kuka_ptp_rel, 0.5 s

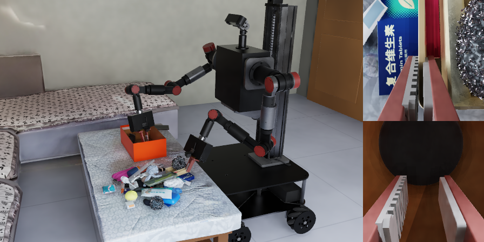R joints 156 -96 -97 -31 20 101 -101, 497 -151 67, -10 25 -96, 93 38 0, 21. L joints -85 -98 148 -113 37 102 -57, 377 207 44, 49 11 -87, 21 -98 0, 3. Camera 943 1677 869, -32 -88 -34, -94 34 0

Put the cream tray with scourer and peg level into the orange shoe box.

R: GRIP(20.2)
L: PTP_REL {A1 2.16, A2 -1.74, A3 1.99, A4 -2.53, A5 3.71, A6 2.56, A7 1.59}
L: GRIP(0.0)
